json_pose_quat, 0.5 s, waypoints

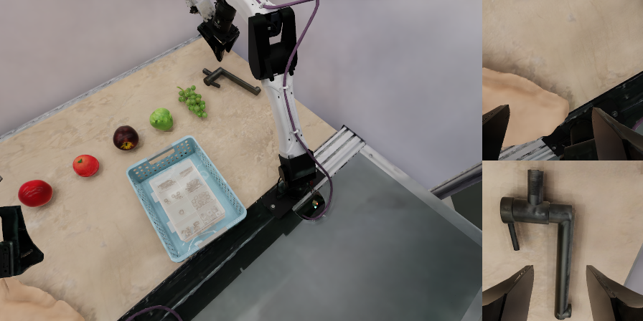R 491 -449 118, 39 8 -92, 24 -97 1, 46. L 200 244 240, 34 -24 -91, -58 -81 -1, 71. Camera -105 -5 689, 36 -32 -88, -66 -75 0
{"right": {"position": [0.491, -0.449, 0.118], "rotation": [0.018, -0.972, -0.118, -0.202], "gripper": 0.046}, "left": {"position": [0.200, 0.244, 0.240], "rotation": [0.062, 0.930, -0.301, 0.202], "gripper": 0.071}}

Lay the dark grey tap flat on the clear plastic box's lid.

{"right": {"position": [0.487, -0.466, 0.118], "rotation": [0.017, -0.981, -0.081, -0.177], "gripper": 0.045}}
